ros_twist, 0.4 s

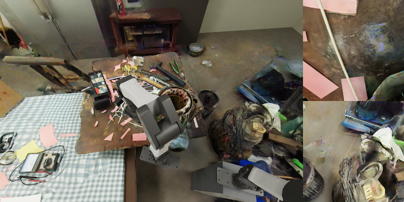R 310 -308 211, 70 -27 -66, -36 -93 1, 47. L 137 301 94, -6 -17 -98, 93 -37 0, 45. Camera -122 191 728, 51 15 -84, 27 -96 -1

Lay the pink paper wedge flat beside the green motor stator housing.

right_twist: {linear: {x: 0.000, y: 0.000, z: 0.000}, angular: {x: 0.00, y: 0.00, z: 0.00}}
right_gripper: {position: 0.046}
left_twist: {linear: {x: -0.005, y: -0.005, z: 0.001}, angular: {x: -0.02, y: 0.02, z: 0.07}}
left_gripper: {position: 0.046}
